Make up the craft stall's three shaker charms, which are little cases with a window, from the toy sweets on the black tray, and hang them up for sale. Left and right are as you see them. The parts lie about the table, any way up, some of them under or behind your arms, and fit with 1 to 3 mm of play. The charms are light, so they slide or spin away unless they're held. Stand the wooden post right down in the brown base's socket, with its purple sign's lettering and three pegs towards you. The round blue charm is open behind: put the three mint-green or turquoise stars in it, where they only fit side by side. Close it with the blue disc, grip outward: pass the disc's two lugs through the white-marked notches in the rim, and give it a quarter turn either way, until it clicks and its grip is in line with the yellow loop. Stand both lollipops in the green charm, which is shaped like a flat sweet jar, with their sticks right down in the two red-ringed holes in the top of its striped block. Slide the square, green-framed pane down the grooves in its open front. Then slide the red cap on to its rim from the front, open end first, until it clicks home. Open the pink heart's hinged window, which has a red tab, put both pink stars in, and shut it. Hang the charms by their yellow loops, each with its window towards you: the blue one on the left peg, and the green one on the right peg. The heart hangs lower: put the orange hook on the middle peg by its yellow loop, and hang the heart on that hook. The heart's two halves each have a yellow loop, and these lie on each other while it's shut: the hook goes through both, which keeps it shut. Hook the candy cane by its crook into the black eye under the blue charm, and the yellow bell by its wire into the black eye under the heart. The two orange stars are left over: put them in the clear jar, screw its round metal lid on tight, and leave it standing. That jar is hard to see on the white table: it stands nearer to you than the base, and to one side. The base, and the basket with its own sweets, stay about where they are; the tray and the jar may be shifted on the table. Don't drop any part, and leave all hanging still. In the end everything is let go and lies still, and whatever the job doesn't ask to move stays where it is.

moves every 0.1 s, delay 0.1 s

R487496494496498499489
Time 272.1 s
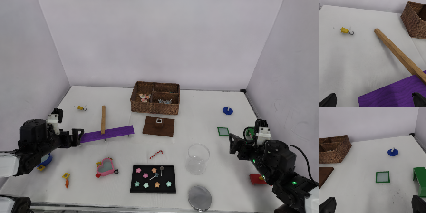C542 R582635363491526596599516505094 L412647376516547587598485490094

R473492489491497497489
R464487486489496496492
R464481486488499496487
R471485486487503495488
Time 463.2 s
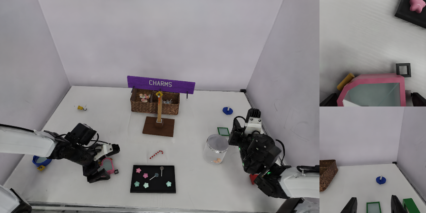C542 R579621371512501599599500488041 L451671348547587518538499408091

L502502504502497501500
L501502503501497501500
L501502503
L501502503
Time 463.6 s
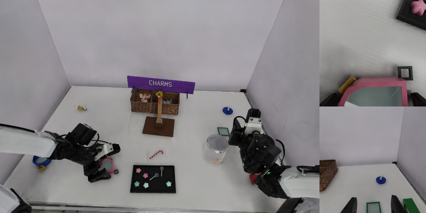C542 R579621371512501599599500488041 L451671348547586519539499408091

L501502502
L500501501
hold
hold
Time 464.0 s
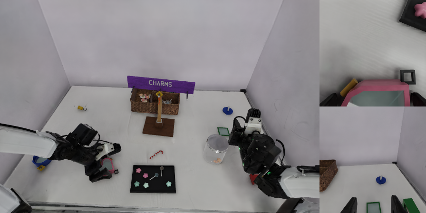C542 R579621371512501599599500488041 L452671349546586521540500409091

hold
hold
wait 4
L498501500500500500472
L499501500500500501472
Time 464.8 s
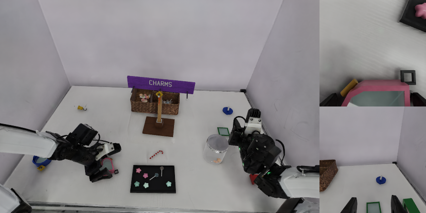C542 R579621371512501599599500488041 L452671349546586521541500409081

L499501499500501500482
hold
hold
hold
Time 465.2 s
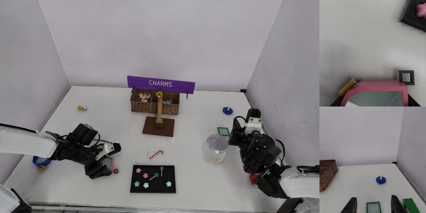C542 R579621371512501599599500488041 L452671349546586521541501409067

L499491498500501500507
L500481498
L500471498
L501461501
L505462507503500498500
L510466513505501496500
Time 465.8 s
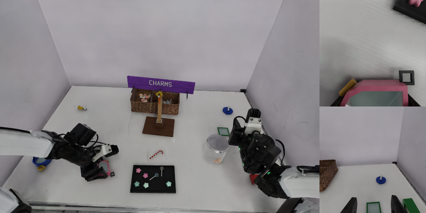C542 R579621371512501599599500488041 L449668345542589516541497409067

L510474513506501496500
L510479513506501496500
L511478515507501495500
L512477516507501494500
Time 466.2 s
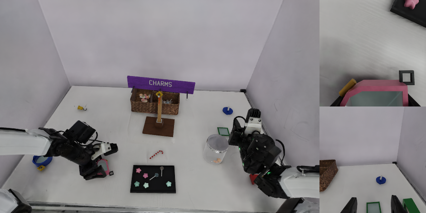C542 R579621371512501599599500488041 L449667345541590515541496409067

L512478515507501494500
L509483511506501495500
L506491505503501497500
L503498502
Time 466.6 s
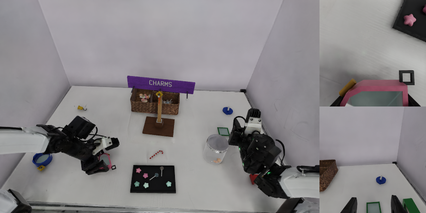C542 R579621371512501599599500488041 L451662348544587520541500409067

L503500501
L502500501
L503500501
L502500501
hold
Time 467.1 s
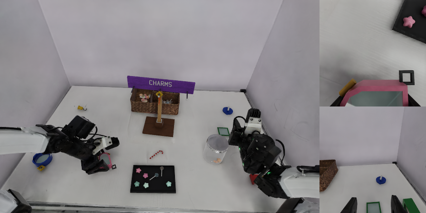C542 R579621371512501599599500488041 L451661348545587521540501409067

hold
hold
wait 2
R486502493500496500500 L501497495500504500500
R473503486500492499500 L502493491500509500500
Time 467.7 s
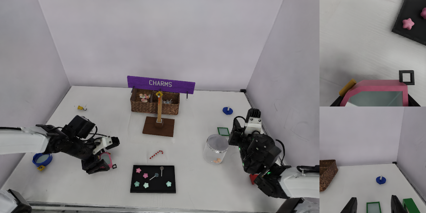C542 R579621371512501599599500488041 L452661349546586521540501408067

R462505480499488499500 L502489487500513500500
R471505483499491499500 L500490487500511501500
R475505483500492499500 L499488483500512501500
R474506481500492499500 L499487481500513501500
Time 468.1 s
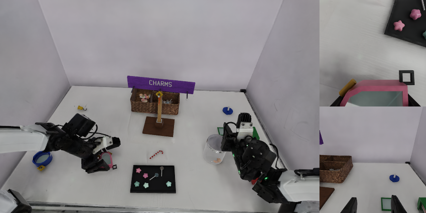C542 R568622366497502600600499503041 L453659347548586517531502405067

R467507478500490499500 L500484478500516500500
R461507476500489499494 L501483477500517500500
R464507477500490499494 L501484475499518500500
R465505478500490499500 L501485474499518501500
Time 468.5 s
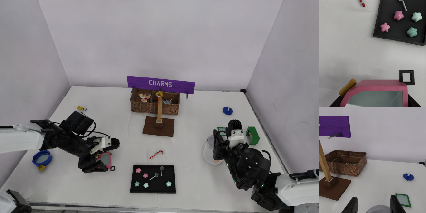C542 R555625359483503598598497518035 L454654344551585512517504402067

R465503478501490500500 L500486473498518501500
R463501479501489501500 L500486473499518501500
R461500479501489502500 L499485473499518501500
R459496479502489503495 L499485472499518501500
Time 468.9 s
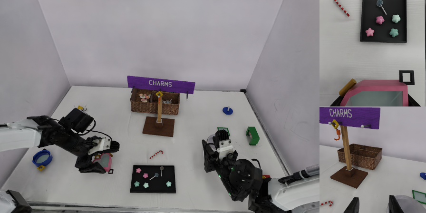C542 R545629352471505595595494530035 L455650340553585506504505400067

R457493479502489504495 L499485472498519501500
R457493479502489504500 L499485472498519501500
R457494479501488504500 L498485472498518501500
R457495479501488503500 L498486471497518501500
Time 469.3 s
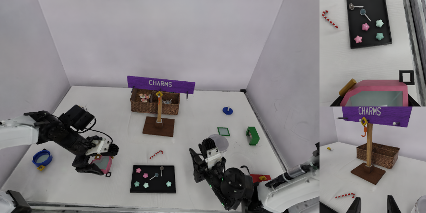C542 R531631344456505590590494544031 L457645335553584498485507401067

R455496478501487503500 L497486470497518501500
R453497476501486503500 L497485471497518501500
R452497475501485503500 L497485470497518501500
R452497475501484502500 L497486470497518501500
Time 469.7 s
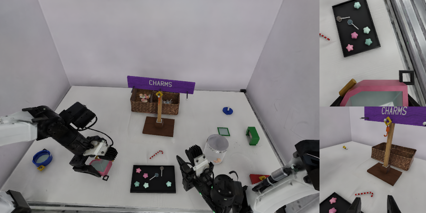C542 R519633337446506584584494555031 L458640331553584491470508405067

R452496474501484502500 L495491475497514501500
R451497474501484502500 L494496479496509502500
R451498472500484502500 L493499484495505502500
R451499472500484502500 L494500486495503502500
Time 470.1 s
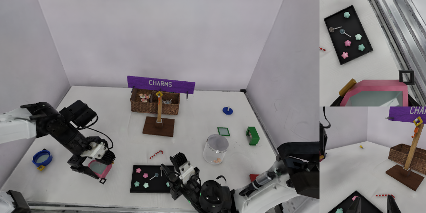C542 R507633331436506576576494565031 L459638328552584486460509409067

R452499472500483502500 L495499487496502501500
R452501472500483501500 L495499488496502501500
R452502471501483500500 L495499489496501501500
R451502470501483500500 L496499492
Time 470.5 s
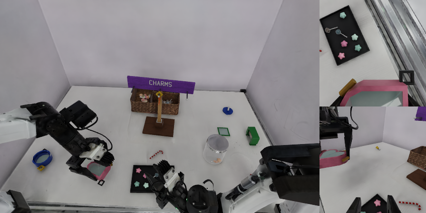C542 R493635324424506565564495576031 L458638326551584483459506409067

R454503470501483499500 L498499495
R465503476501487499500 L499500498
R470502479501489499500
R474502481501490499500
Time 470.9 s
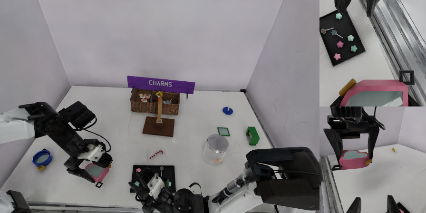C542 R482636317417506555554495584031 L457638325551584481458505409067

R474501482501490499500
R477501483501491499500
R480501484500492499500
R482501485500493500500
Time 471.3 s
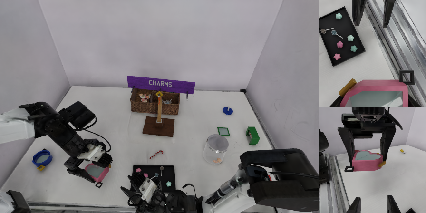C542 R477637315413506549549494587031 L457638325551584481458505409067

R484501486500494500500
R485500488501495500500
R485500488501495500500
R485498488501495500500
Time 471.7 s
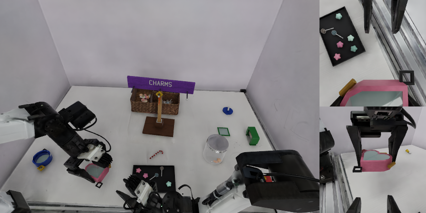C542 R474637313411507546546494589031 L457638325551584481458505409067

R488498489500496500500
R490498491500497500500
R493499492
R493498493
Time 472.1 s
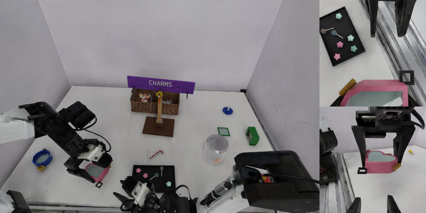C542 R472638312411507544544494590031 L457638325551584481458505409067

R493498493
R494498493
R495498494
R497499497
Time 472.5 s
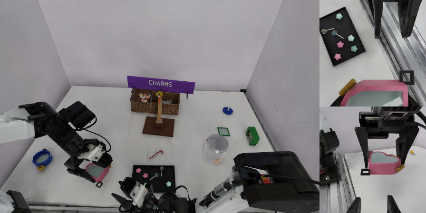C542 R471637310410507543543494590031 L457637325551584482458505409067

hold
hold
hold
hold
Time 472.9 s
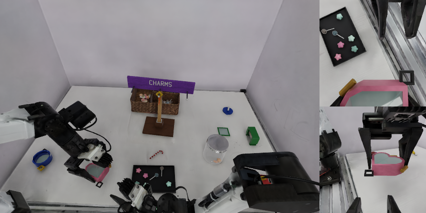C542 R470637310410507542542494591031 L457638325551584482458505409067

hold
R495499503
R491498504
R489498505
R492500504
R494501504500500500500
R494501505
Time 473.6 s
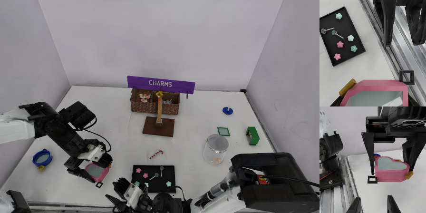C542 R467636309409506541541494591031 L457638325551584481458505409067

R493500506
R492499506499501501500
R493499506
R496500506
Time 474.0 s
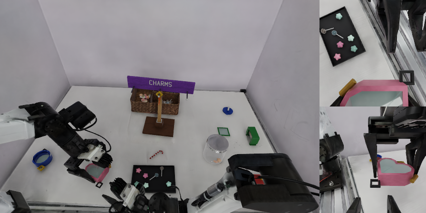C542 R465636309409506541541495591031 L457638325551584481458505409067

R499501506
R501500506
R501500506
R501500506
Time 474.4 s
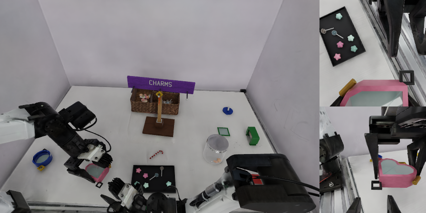C542 R464636309409506541541495591031 L457638325551584481458505409067

R501500505
R501500503
hold
hold
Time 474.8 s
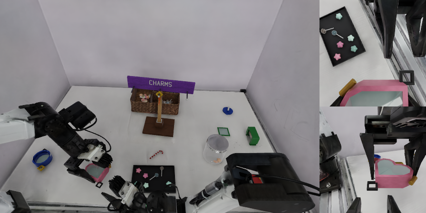C542 R464636311409506542542495591031 L457638325551584481458505409067

hold
R498500500
R496501500500500501500
R493501501
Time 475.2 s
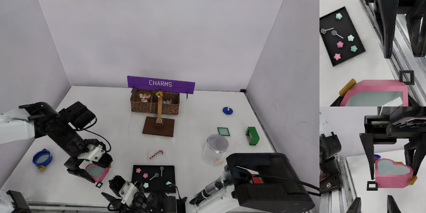C542 R464636311409506542542495591031 L457638325551584481458505409067

R492501502
R492499503
R493498504
R493499504
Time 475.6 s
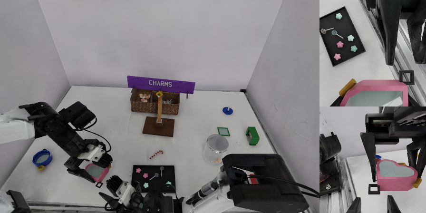C542 R461637311409505542542496591031 L457638325551584481458505409067

R493501504
R492502503
R492502503
R494502502
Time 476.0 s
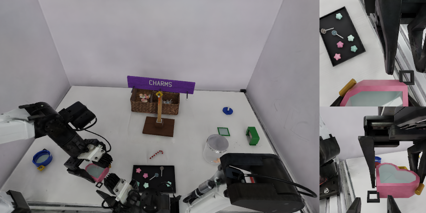C542 R459636312409505542542496591031 L457638325551584481458505409067

R497502501
R499502501
hold
hold
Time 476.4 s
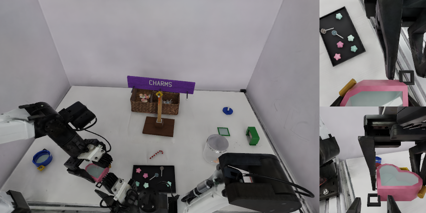C542 R459637313409505542542496591031 L457638325551584481458505409067

hold
hold
hold
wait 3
R500499500501500501477
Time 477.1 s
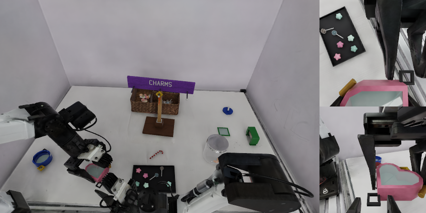C542 R458637313409505542542496591031 L457638325551584481458505409067

R500500500501500501477
R500499500500500501487
R500499498500500501492
R500499498500500501492
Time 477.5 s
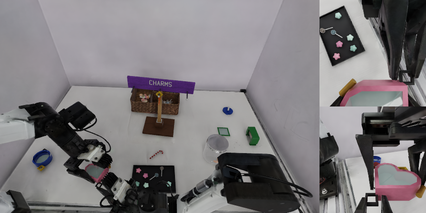C542 R458637313410505542542496591016 L457638324551584481458505409067

R500499499500500501492
R500498498
R500499499
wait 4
L501499500501500500517
